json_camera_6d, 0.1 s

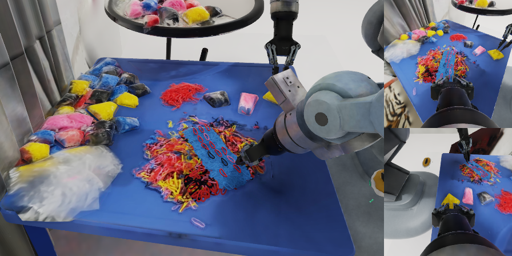R 238 -116 969, -4 100 8, -100 -5 4, 15. L 101 67 737, -34 33 88, 81 -37 45, 14. Camera 558, 1 -77 -64
{"right": {"position": [0.238, -0.116, 0.969], "rotation": [-0.041, 0.083, -0.996, -0.998, -0.047, 0.038], "gripper": 0.015}, "left": {"position": [0.101, 0.067, 0.737], "rotation": [-0.471, -0.870, 0.144, 0.815, -0.367, 0.449], "gripper": 0.014}}

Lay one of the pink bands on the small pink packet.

{"right": {"position": [0.237, -0.133, 0.959], "rotation": [-0.042, 0.084, -0.996, -0.998, -0.047, 0.038], "gripper": 0.018}, "left": {"position": [0.093, 0.062, 0.750], "rotation": [-0.472, -0.869, 0.146, 0.815, -0.367, 0.449], "gripper": 0.016}}
